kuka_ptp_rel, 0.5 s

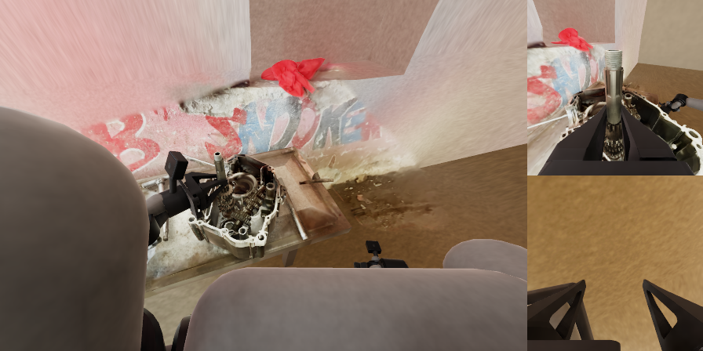R joints 35 21 14 -109 5 56 -2, 290 -358 -269, 24 -20 -95, -14 -98 17, 89. L joints -60 89 -103 -118 52 -47 -14, 372 165 179, 64 -76 -12, -76 -64 1, 21. Torso joints 291. Base. Camera 65 60 516, 69 0 -72, 0 -100 0

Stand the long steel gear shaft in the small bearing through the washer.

L: PTP_REL {A1 1.29, A2 -1.49, A3 0.00, A4 1.44, A5 -0.71, A6 -1.04, A7 1.01}
L: GRIP(0.0)
